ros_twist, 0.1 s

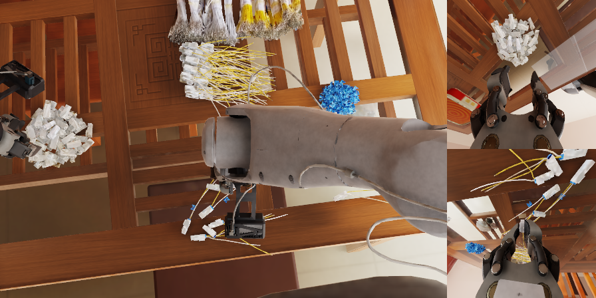R 409 -7 52, 0 0 -100, 12 99 0, 9. L 504 365 133, 16 -14 -98, -64 -76 0, 40. Camera 193 41 979, 29 -3 -96, -12 -99 0

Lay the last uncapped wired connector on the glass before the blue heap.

right_twist: {linear: {x: 0.019, y: -0.142, z: 0.024}, angular: {x: -0.02, y: 0.00, z: -0.49}}
right_gripper: {position: 0.000}
left_twist: {linear: {x: 0.000, y: 0.000, z: 0.000}, angular: {x: 0.00, y: 0.00, z: 0.00}}
left_gripper: {position: 0.040}
